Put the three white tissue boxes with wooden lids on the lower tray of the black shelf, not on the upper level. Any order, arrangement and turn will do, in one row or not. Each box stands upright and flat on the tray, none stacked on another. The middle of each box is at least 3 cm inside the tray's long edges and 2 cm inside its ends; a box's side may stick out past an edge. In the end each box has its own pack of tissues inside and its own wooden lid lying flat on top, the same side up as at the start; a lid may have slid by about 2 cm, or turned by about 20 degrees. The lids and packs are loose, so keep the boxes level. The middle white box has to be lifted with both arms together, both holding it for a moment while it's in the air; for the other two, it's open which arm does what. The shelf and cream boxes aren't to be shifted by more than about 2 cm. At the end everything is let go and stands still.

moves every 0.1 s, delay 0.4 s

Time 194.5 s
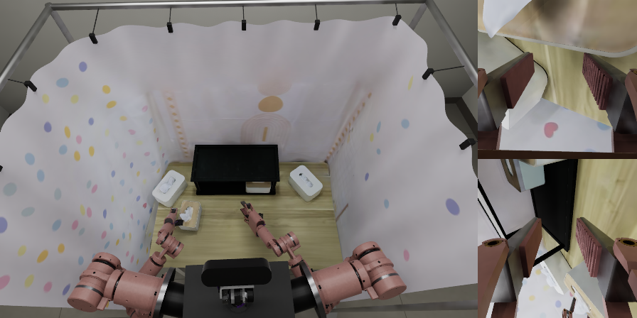C560 R498818365461554574499580441033e577785258 L413839360492583555490554417047e392794260

R489507496500499501500 L513500501501501497500
R491505497e505504507 L511500501
R494506499e506504509 L511501501500501498500
R495506500501499501500 L513501502501501497500
R495507499 L514501501501501497500
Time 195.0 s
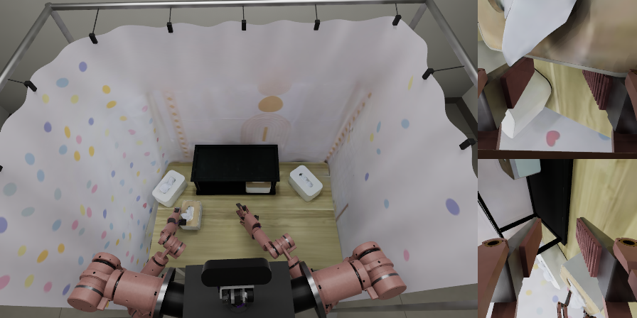C560 R492821363458553574499581441033e576785258 L418839361496582557491557418047e394794260

R496508499 L514500500500501497500
R496507499500499500500 L512500501
R497507499 L512500502501501498500
R499508501 L513500501501501497500
R500509501 L513501500501501497500
